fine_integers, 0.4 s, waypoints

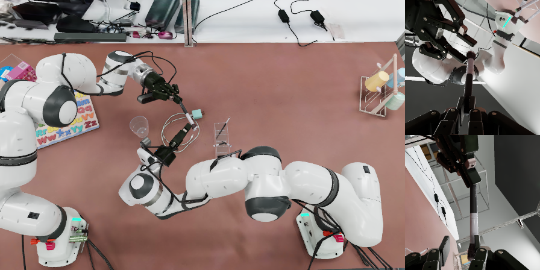R 325 13 247, 77 -62 11, -27 -16 95, 39. L 422 48 297, -70 -70 15, 58 -67 -46, 11. Camera -167 -20 1220, 43 -2 -90, -3 -100 1
32531,1299,24664,14636,4488,9618,3934,42186,4789,29711,15401,11433,-21951,1081

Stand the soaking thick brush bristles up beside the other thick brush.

34504,246,25864,14301,4593,10290,4017,42154,4662,28993,15453,11526,-21864,0
